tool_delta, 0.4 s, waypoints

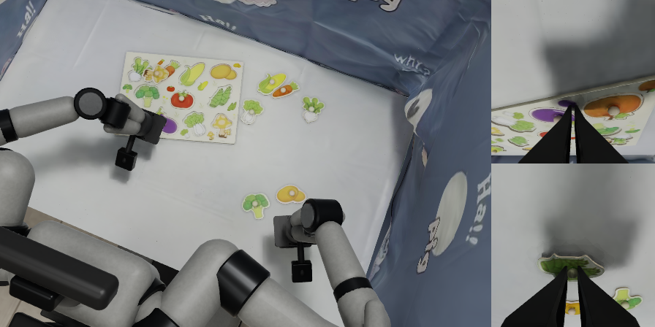R 121 1253 201, 1 100 2, -100 1 -5, 12. L -221 1260 466, 11 96 25, -92 0 38, 3. Camera 1278, 1 96 29, 100 -1 0

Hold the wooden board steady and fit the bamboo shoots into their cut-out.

R498502497499499500488 L504501503500502500501
